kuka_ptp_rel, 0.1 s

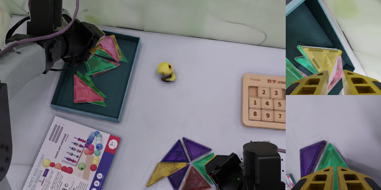R joints 12 55 15 -17 -16 61, 203 -141 25, 44 37 -82, -56 -60 -58, 4. L joints 0 113 68 -9 26 -60, 469 156 55, 53 -45 -72, 57 -45 69, 16. Camera 56 -2 817, 35 4 -94, 11 -99 0

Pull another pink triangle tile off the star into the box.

R: GRIP(4.1)
L: PTP_REL {A1 0.50, A2 -1.14, A3 -0.41, A4 -1.03, A5 0.27, A6 0.46}
L: GRIP(15.5)
